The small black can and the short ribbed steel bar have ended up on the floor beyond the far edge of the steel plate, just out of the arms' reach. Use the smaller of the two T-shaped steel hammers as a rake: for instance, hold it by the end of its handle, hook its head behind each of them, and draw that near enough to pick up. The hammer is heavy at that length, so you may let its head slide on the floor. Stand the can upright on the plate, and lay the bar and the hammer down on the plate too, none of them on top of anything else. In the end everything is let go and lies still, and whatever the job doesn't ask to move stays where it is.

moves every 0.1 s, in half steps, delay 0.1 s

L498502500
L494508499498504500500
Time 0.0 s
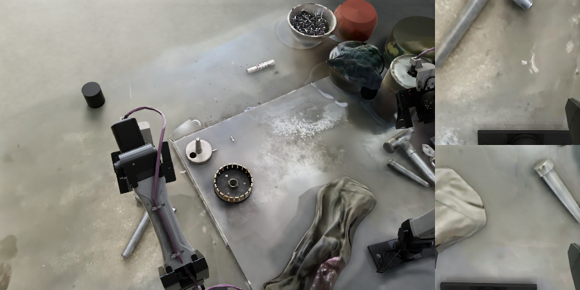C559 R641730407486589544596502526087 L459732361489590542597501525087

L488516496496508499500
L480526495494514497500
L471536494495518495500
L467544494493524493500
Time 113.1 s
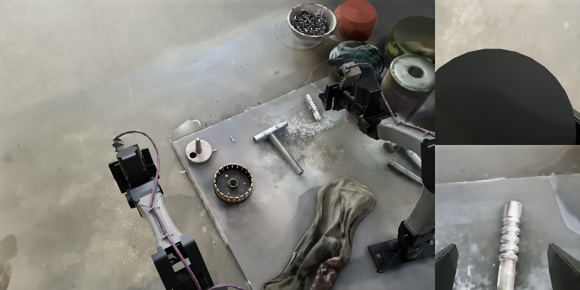C559 R598764461462532587592501539060 L441770388466563570590501544068

R500544498489500494500 L568490517502516500490
R498544498490498497500 L567492513502516498490
R498542500490498497500 L571496513500516498490
R498542500490498497500 L589496514500520498490
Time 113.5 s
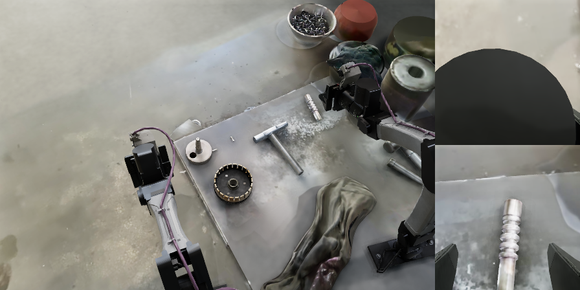C559 R598764461463532587592501539060 L453769390474562574594501533068

R498542500490498497500 L569494513502514498490
R498542500490500497500 L566494506502514498490
R498542500490500497500 L570494505502514498490
R498542500490498497500 L586494505500520498490
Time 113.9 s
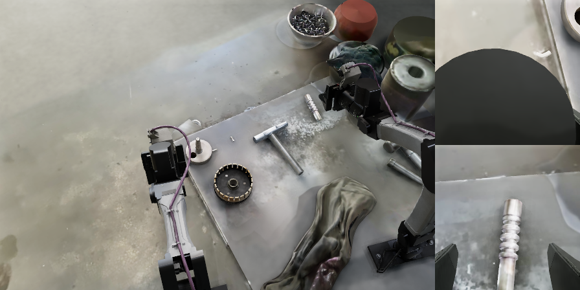C559 R598764461463532587592501539060 L465768392482562576597500522068

R498542500490498497500 L566494504502514498490
R498542500490498497500 L564496502502514498490
R498542500490498497500 L571496499502516498490
R498542500490500497500 L589496499500520498490
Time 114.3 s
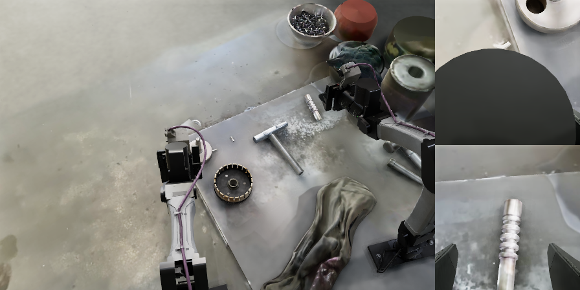C559 R598764461463532587592501539060 L477767392491562578599500512068

R500542500490500497500 L567496499500516498490
R500542500490500497500 L565498496500514498490
R498542500490498497500 L569496493502516498490
R498542500490498497500 L588498489502522498490
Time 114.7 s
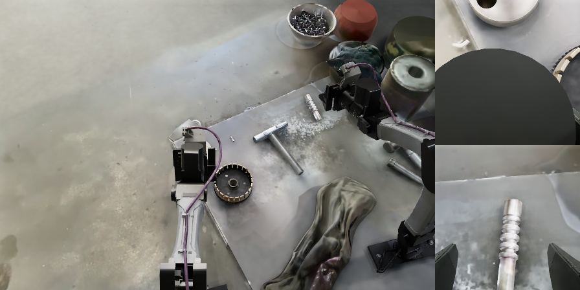C559 R598764461463532587592501539060 L489767391500562578600500501068

R498542500490500497500 L568498491500516498490
R500540500490500497500 L566500490500516498490
R500542500490500497500 L572500489500518498490
R498542500490498497500 L586498487502522498490
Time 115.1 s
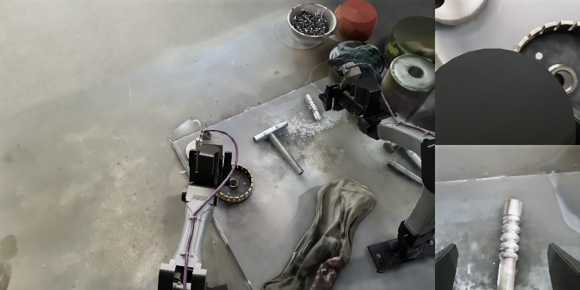C559 R598764461463532587592501539060 L501767389509562578599499489068

R498542500490498497500 L566498490500516498490
R498542500490500497500 L564500486500516498490
R500542500490500497500 L571500483502516498490
R500540500490500497500 L586502477502522498490
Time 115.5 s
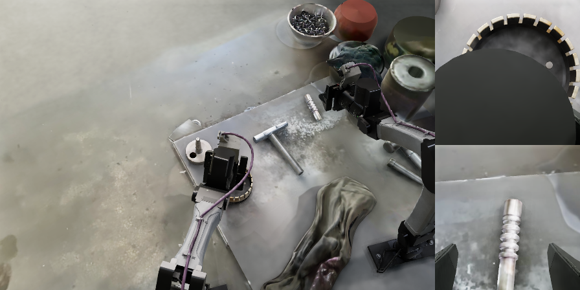C559 R598764461463532587592501539060 L513767387518563576597499477068

R498542500490498497500 L565502484500516498490
R498540500490498497500 L561502484502514498490
R498542500490500497500 L567506478502516498490
R500540500490500497500 L582510470502520498490
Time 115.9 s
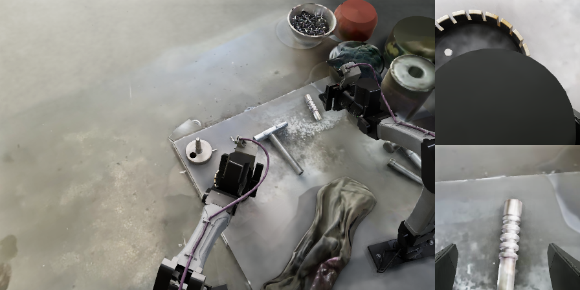C559 R598764461463532587592501539060 L524768383527562573594499466068

R500542500490500497500 L559510477500514498490
R498540500490498497500 L557512477500514498490
R498540500490498497500 L562514472500516498490
R498540500490498497500 L578520462500520498490
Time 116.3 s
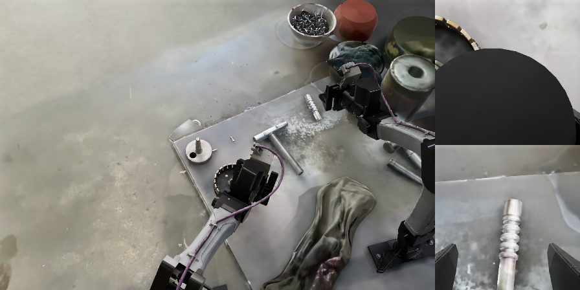C559 R598764461463532587592501539060 L534769378535562570590499456068

R500540500490500497500 L560518471498514498490
R500540500490500497500 L556524471498514500490
R500538500492500497500 L562530470498514500490
R500534500492500497500 L574540461498518500490
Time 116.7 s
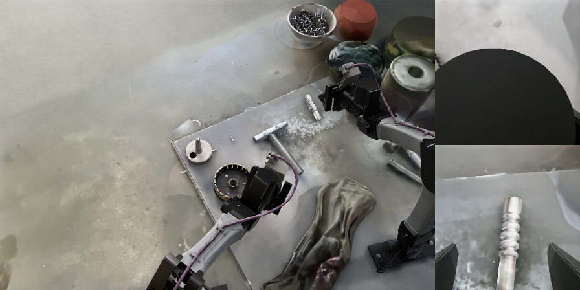C559 R598765461463533587592501539060 L545770372544560567584498446068

R500534500492500497500 L556566469496514501490
R500534500492500497500 L537588479496510503490
R498534500492500497500 L520594486493506505490
R498532500492500497500 L512596487493504507490
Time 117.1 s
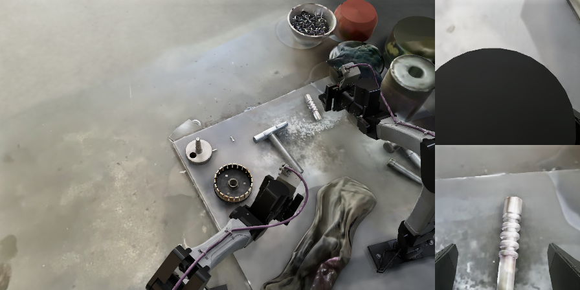C559 R598765461463533587592501539060 L553778367551559563579498439068

R500526500494500497500 L509590491496502503490
R498518500 L509576493
R498518500 L505566491493502505490
R498518500 L505554493495502505490
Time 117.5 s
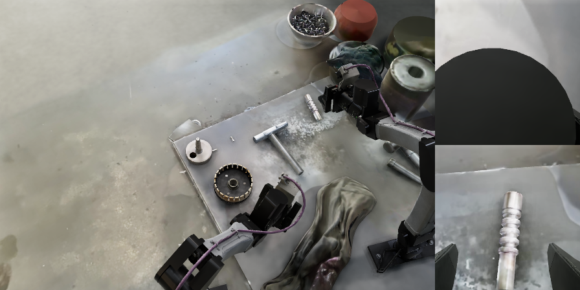C559 R598767461463535586592501539060 L554789367551559562578498438068

R498518500 L507548495
R498518500 L507550495
R498518500 L505554493496502503490
R498514498 L505544493496502503519
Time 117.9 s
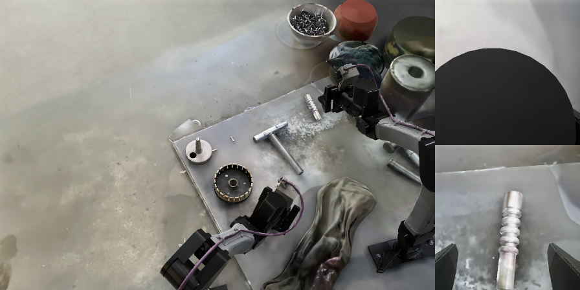C559 R598768461463535586592501539060 L554795367551559562578498438068

R498508498 L505532493496502503519
R500504498 L505520493496502503517
L503526490493500505500
R500504498 L503524490493502505500
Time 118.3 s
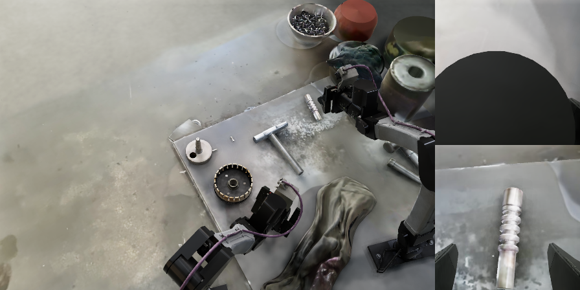C559 R598769461463536586592501539060 L554796367552559563578498438086

L503524490493502505500
R500504498 L503524490495502505500
L489482476495500505500
L475440460493500505500
L477398463
L491374479507500493500
L501380490507500493500
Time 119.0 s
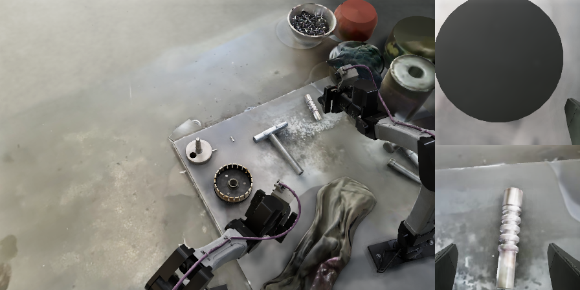C559 R598769461463536586592501539060 L548788359549564559578499437086

L503392492505500495500
L503398494
L502398496
L508434501
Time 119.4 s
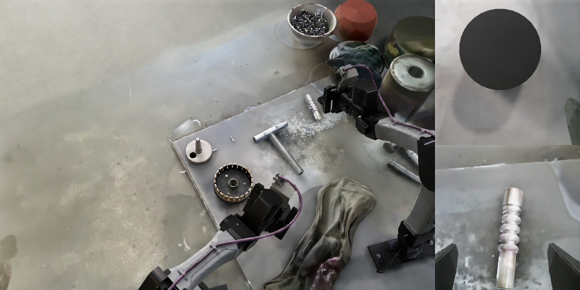C559 R598769461463536586592501539060 L546771357550563560578498437086

L511470506
L510500503
L510506501
L510506501
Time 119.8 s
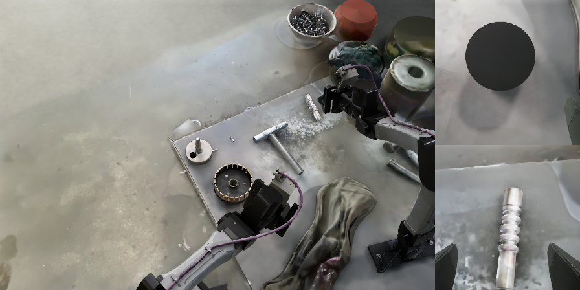C559 R598769461463536586592501539060 L546764357551560561578498437086

L510506501
L510506503
L510506503
L508506503
L508506503
L508506503
L508506503
L508506503
L506504503
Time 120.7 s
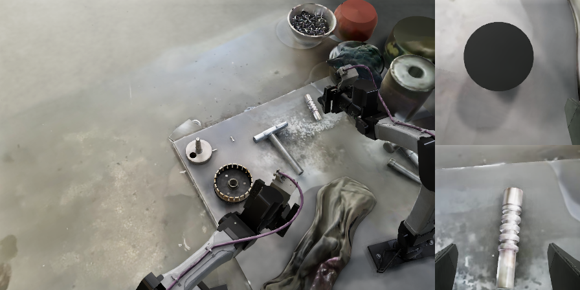C559 R598769461463536586592501539060 L546765357551561561578498437086

L506500503
L504496502
L504496502
L504496502
L504496502
L504496502
L502496502
L502496502
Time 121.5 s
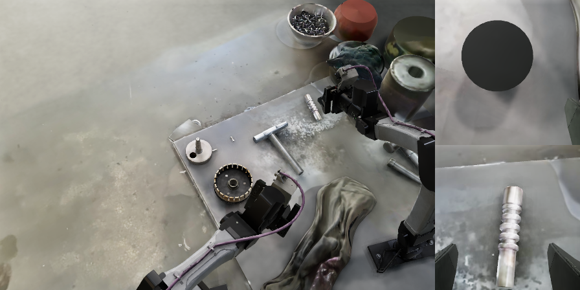C559 R598769461463536586592501539060 L547766357550562560578498437086

L502494502
L502494502
L502494502
L502494502
L502494502
L502496502
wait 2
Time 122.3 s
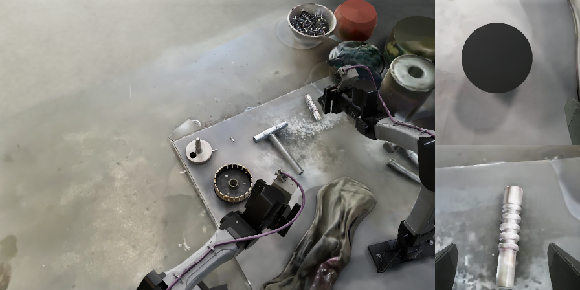C559 R598769461463536586592501539060 L547765357551561561578498437086

hold
hold
hold
hold
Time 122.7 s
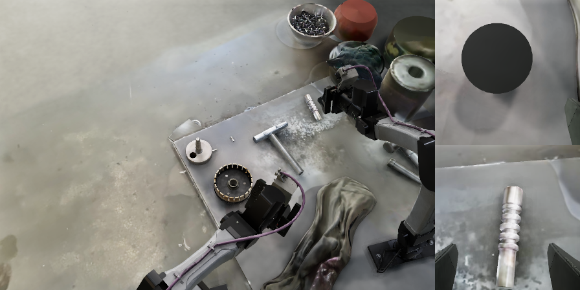C559 R598769461463536586592501539060 L547765357551561561578498437086

done
